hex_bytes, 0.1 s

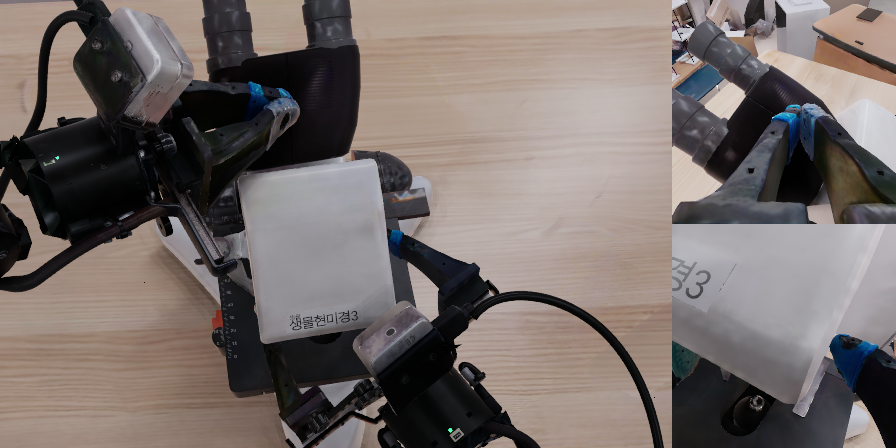R -10 564 240, -61 0 79, 78 -14 60, 85. L -31 449 297, 84 20 51, 52 1 -86, 0. Camera 802, 0 90 44, 100 0 0

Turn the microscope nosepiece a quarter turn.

8057FB8038EC8087D41358008008007FB80B7F7FFF
